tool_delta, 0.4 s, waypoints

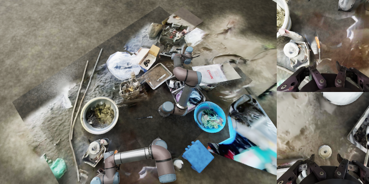R 581 1620 988, -1 100 0, -44 0 -90, 85. L -289 1410 -268, 0 100 0, 73 0 -68, 75. Camera 1683, 0 94 34, 100 0 0

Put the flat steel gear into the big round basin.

R499498555500500500501 L500500500500500500501
